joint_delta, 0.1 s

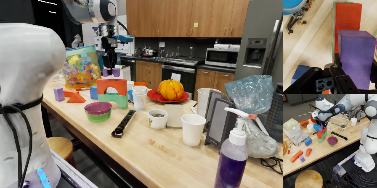R joints 53 -7 -33 -135 -5 130 -93, 457 163 189, 0 0 -100, -90 -43 0, 37. Camera -92 -425 345, 76 56 -32, 59 -81 -1

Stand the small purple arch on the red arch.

R501510501506505502498463
